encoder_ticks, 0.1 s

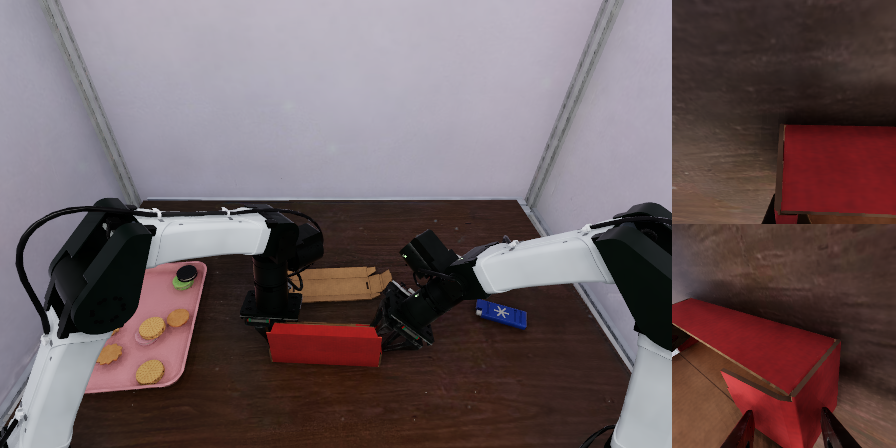R joints 39 105 59 -18 -36 53, 243 -80 48, -10 67 -74, -15 -75 -65, 41. L joints -45 127 99 -73 7 -42, 252 115 37, -21 4 -98, -5 -100 -3, 8. Camera -161 -2 665, 77 0 -64, 0 -100 0
2492,3243,2714,1842,1642,2655,41,1534,3488,3178,1221,2129,1571,8

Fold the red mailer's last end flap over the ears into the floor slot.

2539,3300,2856,1651,1780,2635,36,1542,3481,3156,1253,2138,1585,0
